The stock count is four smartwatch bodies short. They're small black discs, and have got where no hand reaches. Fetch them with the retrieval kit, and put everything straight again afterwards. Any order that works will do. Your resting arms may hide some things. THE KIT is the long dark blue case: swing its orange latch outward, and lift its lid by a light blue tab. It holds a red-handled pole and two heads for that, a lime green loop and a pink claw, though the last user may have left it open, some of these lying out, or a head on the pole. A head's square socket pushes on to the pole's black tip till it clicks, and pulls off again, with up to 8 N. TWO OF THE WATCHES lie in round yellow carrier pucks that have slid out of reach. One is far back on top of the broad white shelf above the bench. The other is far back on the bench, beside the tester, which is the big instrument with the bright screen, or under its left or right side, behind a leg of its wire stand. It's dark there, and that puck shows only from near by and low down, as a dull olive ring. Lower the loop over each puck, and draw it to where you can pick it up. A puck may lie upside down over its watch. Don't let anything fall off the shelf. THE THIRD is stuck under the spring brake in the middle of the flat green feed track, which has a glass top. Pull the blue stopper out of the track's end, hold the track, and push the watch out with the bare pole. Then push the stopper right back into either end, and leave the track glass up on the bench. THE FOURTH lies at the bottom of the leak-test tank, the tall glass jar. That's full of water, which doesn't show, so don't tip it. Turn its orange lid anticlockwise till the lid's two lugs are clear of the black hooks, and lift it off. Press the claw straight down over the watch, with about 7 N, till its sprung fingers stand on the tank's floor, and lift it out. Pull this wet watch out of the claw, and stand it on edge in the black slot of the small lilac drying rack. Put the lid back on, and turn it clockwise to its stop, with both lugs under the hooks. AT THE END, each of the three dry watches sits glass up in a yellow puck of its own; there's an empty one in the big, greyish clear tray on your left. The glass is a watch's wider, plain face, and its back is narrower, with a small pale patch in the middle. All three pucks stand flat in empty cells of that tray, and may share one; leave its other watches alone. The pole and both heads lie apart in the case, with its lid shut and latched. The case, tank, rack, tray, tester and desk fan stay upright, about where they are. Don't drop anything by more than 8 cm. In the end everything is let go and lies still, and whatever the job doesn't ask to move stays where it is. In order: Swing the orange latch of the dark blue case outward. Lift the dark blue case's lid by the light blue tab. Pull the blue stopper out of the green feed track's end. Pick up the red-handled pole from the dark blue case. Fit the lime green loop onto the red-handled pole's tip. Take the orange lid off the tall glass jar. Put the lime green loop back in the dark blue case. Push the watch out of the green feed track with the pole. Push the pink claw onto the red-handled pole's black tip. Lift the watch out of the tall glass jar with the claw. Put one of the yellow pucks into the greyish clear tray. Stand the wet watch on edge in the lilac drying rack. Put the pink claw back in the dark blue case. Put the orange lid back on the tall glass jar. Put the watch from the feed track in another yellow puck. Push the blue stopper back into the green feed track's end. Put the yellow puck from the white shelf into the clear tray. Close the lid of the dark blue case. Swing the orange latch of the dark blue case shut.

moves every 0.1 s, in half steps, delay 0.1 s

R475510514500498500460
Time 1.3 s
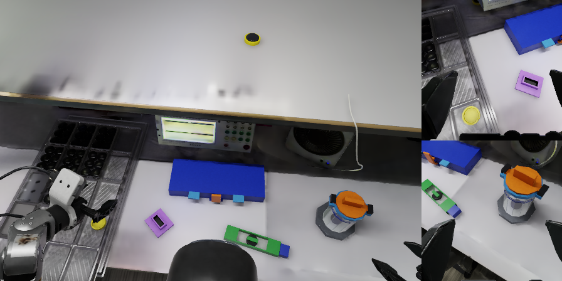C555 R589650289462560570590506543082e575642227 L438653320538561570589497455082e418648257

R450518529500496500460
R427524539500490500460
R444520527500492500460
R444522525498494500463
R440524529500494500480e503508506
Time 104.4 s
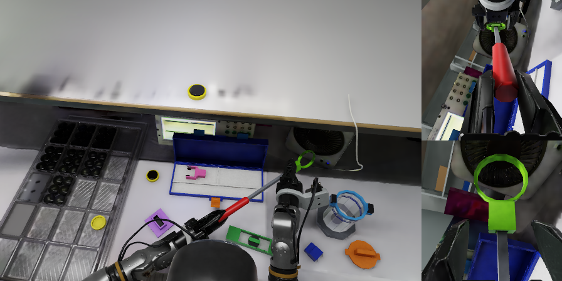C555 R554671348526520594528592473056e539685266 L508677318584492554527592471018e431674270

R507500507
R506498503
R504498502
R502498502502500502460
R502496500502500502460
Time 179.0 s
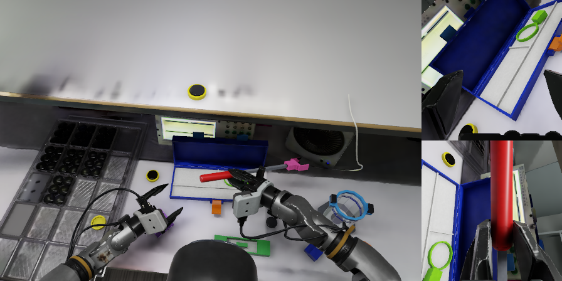C555 R510654337431528567515415551018e576647275 L473683335566522572552556435071e421656267

R532390495496540551490 L435516564441472489500
R542394494498538550490 L429522565439472491500
R556398493503536552490 L429530565439472491500
R565398490507534552490 L427538563437470492500
R583402487513530553490 L427552561435470492500
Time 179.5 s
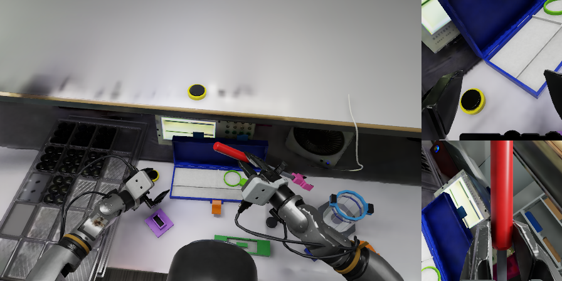C555 R519632335446504584559431542018e577648271 L462686348557548566567520428071e422653275

R595404481519526553490 L425554559437470492500
R607408478523524550490 L443540537457478496500
R608398472529522550490e502534458 L457530512478486502500
R614406472526520546490e499536464 L476510500494494505500
R622420473520518540490 L488496505
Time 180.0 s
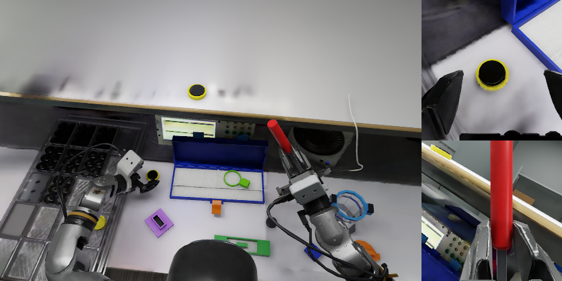C555 R541615331465476591588457522018e579653261 L454694354552564556575497434071e427655284

R626438475513514531490 L489494507
R630446472510510527490 L489494509
R632462476508508525490 L493492509
R635470478508506527490 L497492506
R636484490509504533490 L500494504
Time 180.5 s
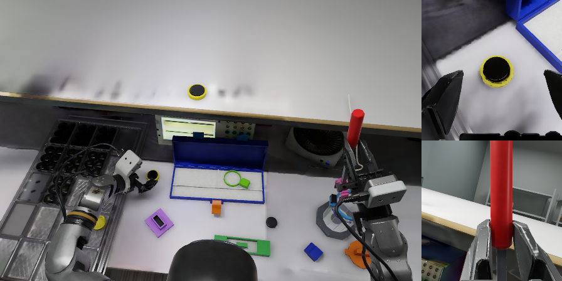C555 R568605326479463591597478513018e578658256 L453694355551565557576498435071e427655284

R637494500510504539490 L500496502
R599524507507502532490
R559548507504502520490
R521542506501500506490
R503522506
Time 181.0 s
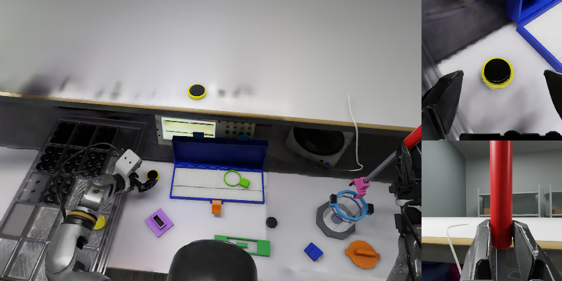C555 R589610326492454588599502510018e576662256 L453693355551564557576498435071e427655284

R492504505497500494490
R492504505497500494490
R492506505497500494490
R492506505495500494490
R494504505
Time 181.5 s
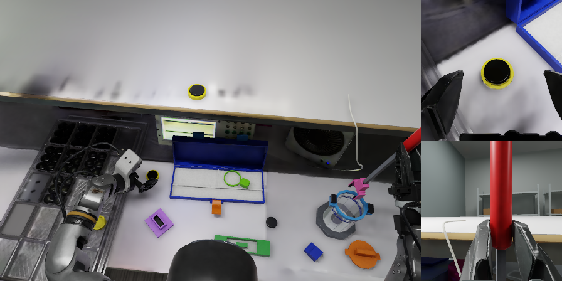C555 R589611326491454589599501510018e576663256 L453693355551564557576498435072e427655284

R494502503
R494500503
hold
hold
hold
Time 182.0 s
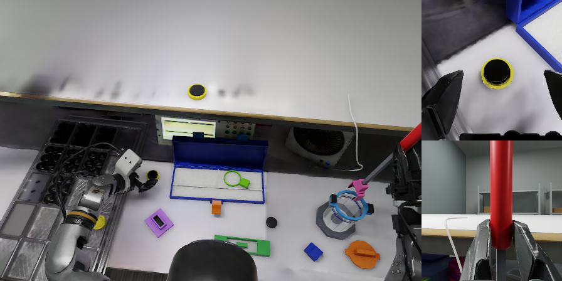C555 R588611326490456589599499511018e576663256 L453693355551564557576498435071e427655285

hold
L503516508500500500484
L505530514500500500484
L501532514498498500491
L499530510
L501528508
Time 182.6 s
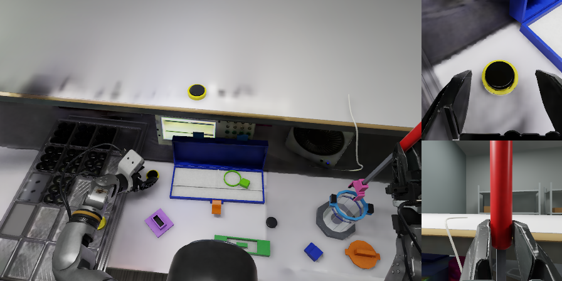C555 R588611326490456589599499511018e576663256 L454697357551563558577497436056e429657286

L505526506
L502520504
L504518504
L504518504
L506520503
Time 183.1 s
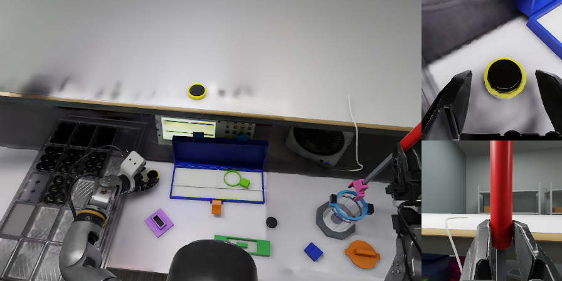C555 R588611326490456589599499511018e576663256 L454701359551563558577497436056e431659288

L504520504
L504514502
L502510500
L502506498500502502460
L504506498500502502460
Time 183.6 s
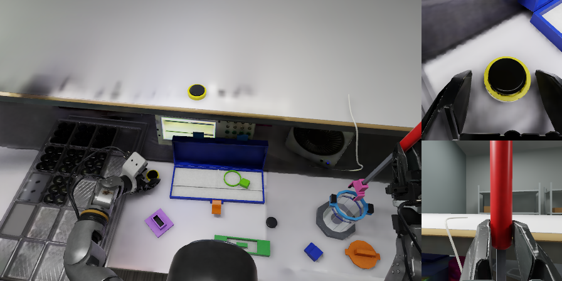C555 R588611326490456589599499511018e576663256 L455703359551563559577498436042e432661289

L504506498498502502460
L504506496498502502462
L502506498498502500462
L502506498498502500462
L500506498
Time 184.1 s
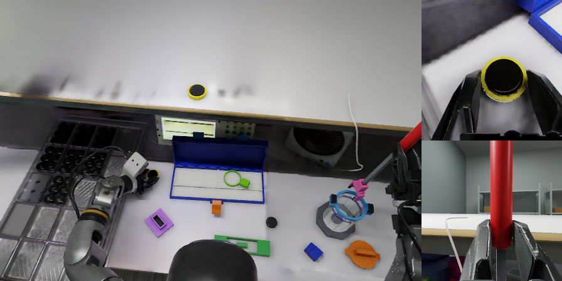C555 R588611326490456589599499511018e576663256 L455703359551563558576498435039e432660289

L500504498
L500504498
L500504498
L500504498
L498504498
L498504498
hold
L500486498
L500470498
L502454500
L503442506504498496490
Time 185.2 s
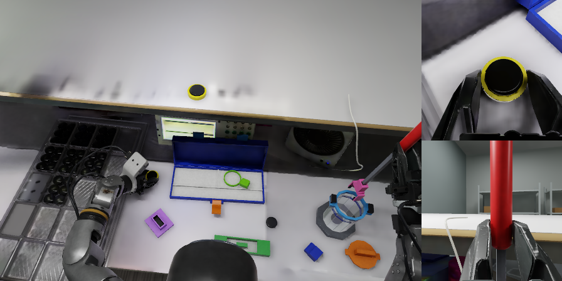C555 R588611326490456589599499511018e576663256 L454702358550567555576497435039e432659289

L525434512502482482490
L537434515498464472490
L549434512493454463490
L547436506490450459490
L523434486496452460490
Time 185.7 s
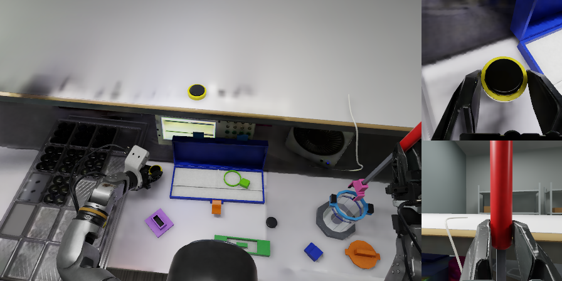C555 R588611326490456589599499511018e576663256 L460693359543564563589482458039e429658285

L499430470505454463490
L450438456518476482490
L419438453534498497490e453480406
L397454451535514511490e460466407
L394456457538522519490
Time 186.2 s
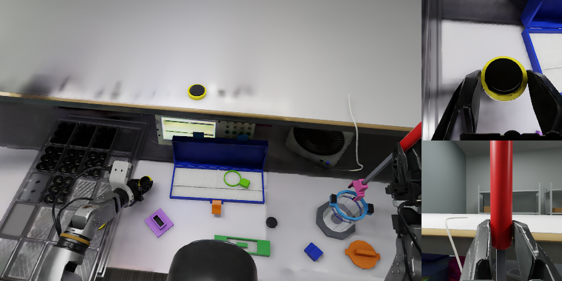C555 R588611326490456589599499511018e576663256 L448692345539559570592473472039e422658271

L386460464530526525490
L382474462523526528490
L382486462513526529490
L380504457501528532490
L419498475500518524490
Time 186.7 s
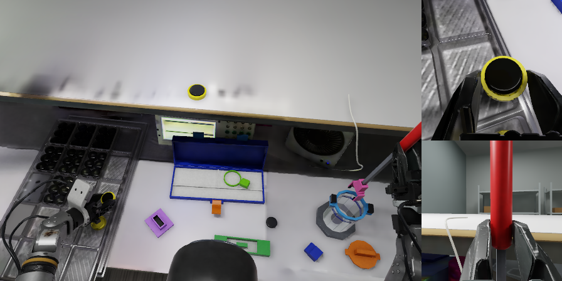C555 R588611326490456589599499511018e576663256 L423693334542560568588492453039e419652261

L459496488501510514490
L492490497503504506490
L494486503504502504490
L496486504
L499482508506502501490
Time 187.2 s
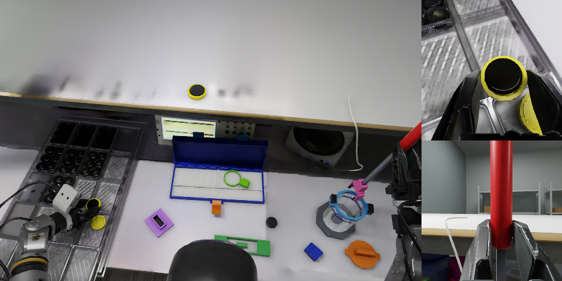C555 R588611326490456589599499511018e576663256 L418694331540565565587496450039e419652262

L499484508506502501490
L498490504
L498494502
hold
hold
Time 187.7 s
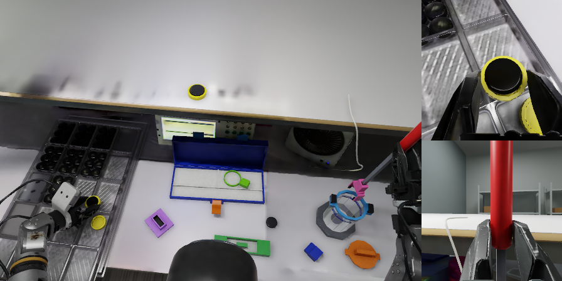C555 R588611326490456589599499511018e576663256 L418693332541563566586498449039e419652263

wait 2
L512502517
L523504534
L527514538
L524526526492498501490
L518526518492498501490
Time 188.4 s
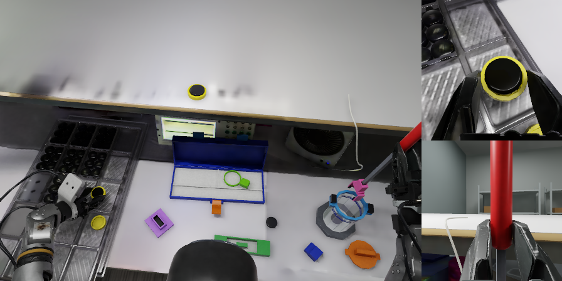C555 R588611326490456589599499511018e576663256 L422691339542561568586499449039e420653267

L511522507492498501490
L508524503
L506526503
L507524505
L504524502
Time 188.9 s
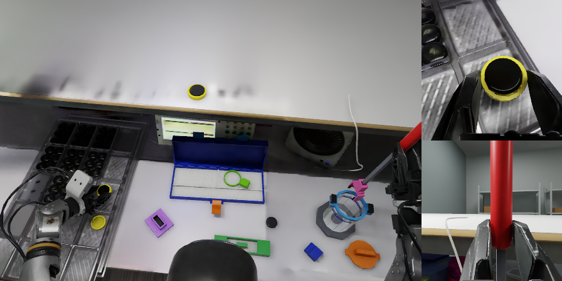C555 R588611326490456589599499511018e576663256 L424694341541562566586497449039e421655269

L502524500
L504524500
L504522500
L504516498
L504510500
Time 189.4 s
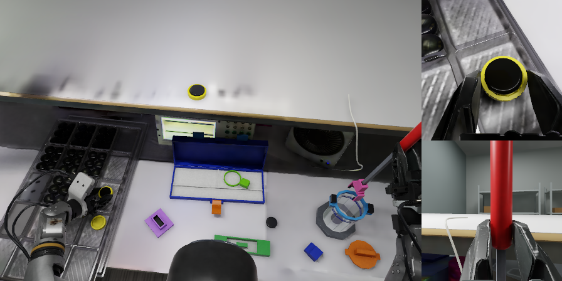C555 R588611326490456589599499511018e576663256 L424698342540563566587497450039e422657270

L504506500500502500514
L506506499500502500508
L506506499500502500506
L506508497
L506506497
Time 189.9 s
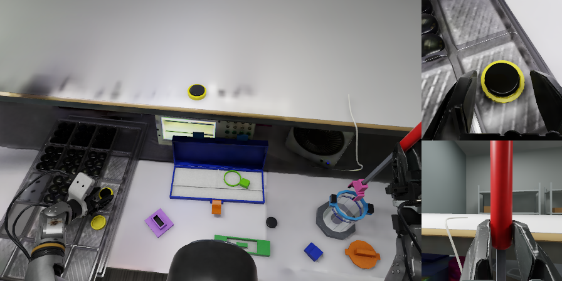C555 R588611326490456589599499511018e576663256 L424698342540562567586498450046e422657270

L504506498
L502504498
hold
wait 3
R500524502492500499490
R498550504484500499490
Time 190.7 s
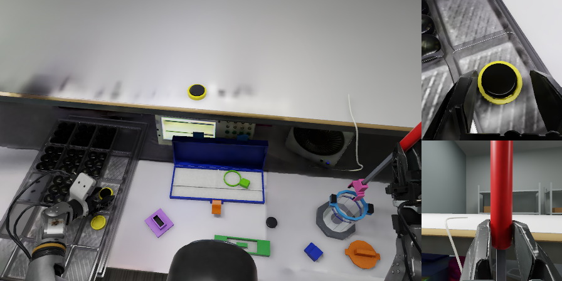C555 R588611326490456589599499511018e575664255 L424698342541563566586498449046e422658270

R498574504486500499490
R500582502494500501490
R498558500
R496556500
R498566500
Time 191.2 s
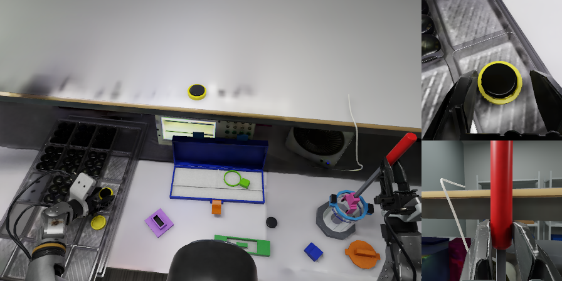C555 R588625327490461592599500511018e572669252 L424698342541563566586498449046e422658270

R500560500
R500556500
R498552500
R500556500
R498542500
